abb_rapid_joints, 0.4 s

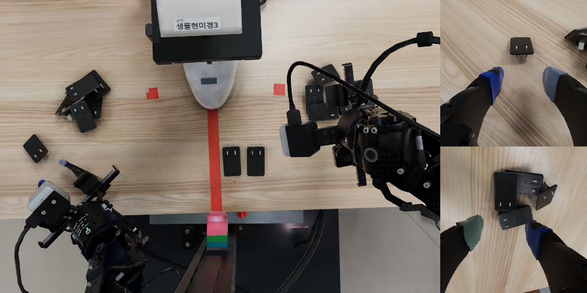R joints 25 57 -68 99 2 31 -33, 233 -188 75, 28 3 -96, 95 16 28, 43. L joints 22 5 -5 65 -29 25 -38, 154 267 37, 65 65 -39, 70 -71 -1, 40. Camera 154 -29 714, 6 3 -100, -2 -100 -3
T_ROB_R: MoveAbsJ [24.7,56.6,-67.7,98.9,1.8,30.8,-33.3], vmax, fine, tool0;
T_ROB_R: g_MoveTo 42.7;
T_ROB_L: MoveAbsJ [22.2,5.5,-5.3,64.9,-29.1,24.9,-38.4], vmax, fine, tool0;
T_ROB_L: g_MoveTo 40.0;

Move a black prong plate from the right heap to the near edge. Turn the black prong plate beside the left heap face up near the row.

T_ROB_R: MoveAbsJ [25.5,48.6,-70.5,84.0,-4.9,28.8,-25.2], vmax, fine, tool0;
T_ROB_R: g_MoveTo 43.4;
T_ROB_L: MoveAbsJ [12.1,1.4,-7.8,54.0,-31.2,22.3,-37.3], vmax, fine, tool0;
